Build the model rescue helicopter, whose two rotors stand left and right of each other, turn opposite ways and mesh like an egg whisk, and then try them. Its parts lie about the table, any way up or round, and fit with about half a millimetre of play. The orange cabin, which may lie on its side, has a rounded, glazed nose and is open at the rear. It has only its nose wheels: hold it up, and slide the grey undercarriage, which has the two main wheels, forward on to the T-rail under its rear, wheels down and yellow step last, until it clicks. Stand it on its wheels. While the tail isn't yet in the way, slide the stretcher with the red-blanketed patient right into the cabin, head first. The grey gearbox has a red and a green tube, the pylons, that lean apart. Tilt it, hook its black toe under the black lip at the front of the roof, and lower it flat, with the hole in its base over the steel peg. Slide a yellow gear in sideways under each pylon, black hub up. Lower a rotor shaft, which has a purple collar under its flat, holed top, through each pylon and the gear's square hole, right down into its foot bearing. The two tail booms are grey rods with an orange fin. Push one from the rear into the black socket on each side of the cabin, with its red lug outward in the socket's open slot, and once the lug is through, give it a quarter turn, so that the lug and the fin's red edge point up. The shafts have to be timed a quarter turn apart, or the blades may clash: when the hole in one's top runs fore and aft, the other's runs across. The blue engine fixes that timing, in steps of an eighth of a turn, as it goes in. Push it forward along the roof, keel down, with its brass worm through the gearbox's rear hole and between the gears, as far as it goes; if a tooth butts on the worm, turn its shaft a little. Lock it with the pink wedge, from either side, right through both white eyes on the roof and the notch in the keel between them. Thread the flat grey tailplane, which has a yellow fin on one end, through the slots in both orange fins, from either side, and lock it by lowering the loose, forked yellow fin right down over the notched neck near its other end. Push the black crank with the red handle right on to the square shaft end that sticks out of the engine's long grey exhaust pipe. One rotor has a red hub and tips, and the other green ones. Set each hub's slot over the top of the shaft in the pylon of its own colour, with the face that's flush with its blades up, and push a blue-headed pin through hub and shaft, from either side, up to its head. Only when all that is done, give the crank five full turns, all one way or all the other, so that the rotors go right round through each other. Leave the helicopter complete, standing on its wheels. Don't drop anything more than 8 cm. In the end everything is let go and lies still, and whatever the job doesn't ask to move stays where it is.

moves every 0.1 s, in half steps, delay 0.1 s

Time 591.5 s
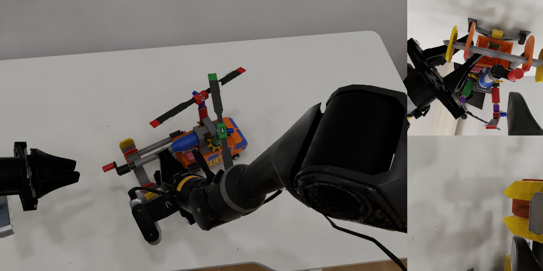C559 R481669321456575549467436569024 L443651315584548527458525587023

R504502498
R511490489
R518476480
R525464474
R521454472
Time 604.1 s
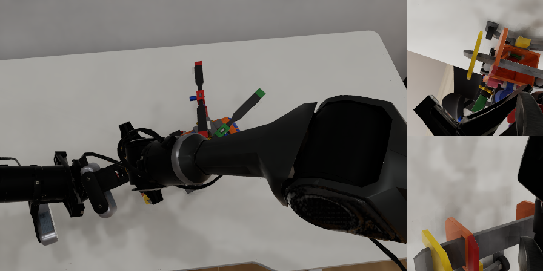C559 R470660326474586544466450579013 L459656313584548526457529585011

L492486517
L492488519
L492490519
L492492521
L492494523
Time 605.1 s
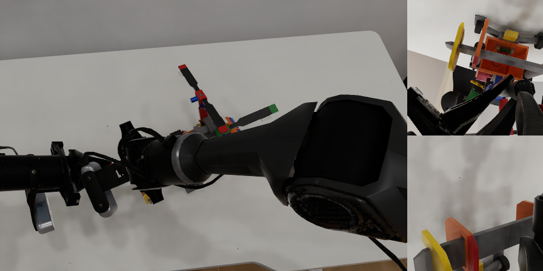C559 R470660326474586544466450580013 L457655318584548527457528586011

hold
hold
hold
hold
hold
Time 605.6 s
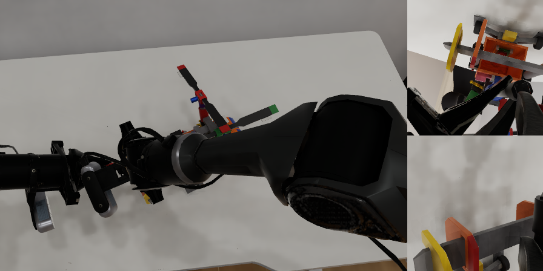C559 R470660326474586544466450580013 L457656318584548526457528586011

hold
hold
hold
L500500502
L499504506
L497506508
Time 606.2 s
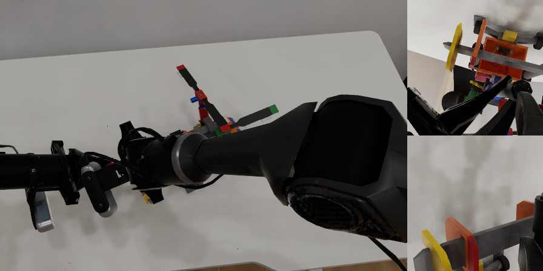C559 R470660326474586544466450580013 L457656319584548526458528586011

L497508508
L497508506
L497510506
L500510504
L500510504
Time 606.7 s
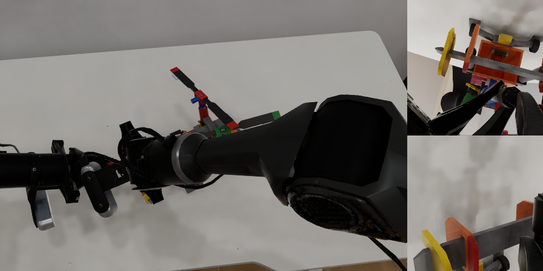C559 R470660326474586544466450580013 L456658320584548526458528586011

L500510502
L500510502
L500512500
L502512498
L502512496
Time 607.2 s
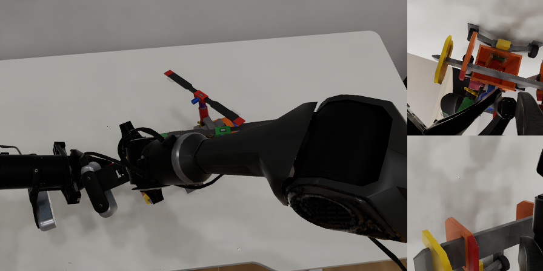C559 R470660326474586544466450580013 L456660320584548525458529586011

L502510496
L505510494
L505510492
L505510490
L505508490
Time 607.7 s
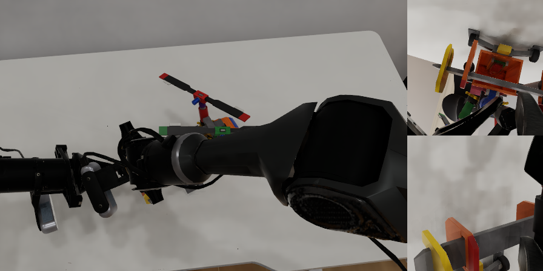C559 R470660326474586544466450579013 L457662319584547526458527587011

L507508489
L507508487
L507506487
L510506485
L510504483
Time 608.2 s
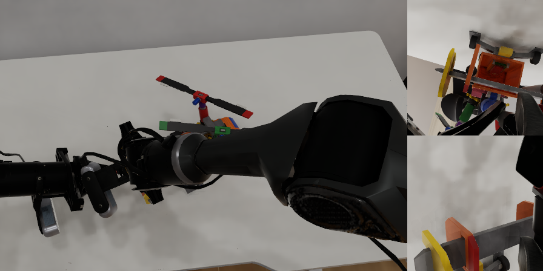C559 R470660326474586544466450579013 L457662318584547527457527586011

L510502481
L512500479
L512498481500502502490
L512494483
L509492487
